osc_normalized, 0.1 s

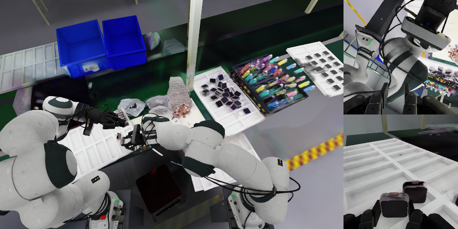R 370 322 41, 8 92 -39, 100 -10 -1, 47. L 353 256 320, -12 -90 -43, 91 8 -40, 30. Camera -104 3 1147, 52 0 -86, -4 -100 -2

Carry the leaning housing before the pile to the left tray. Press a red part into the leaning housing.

[0.000, 0.000, 0.000, 0.000, 0.000, 0.000, 0.83, 0.000, 0.000, 0.000, 0.000, 0.000, 0.000, 0.32]
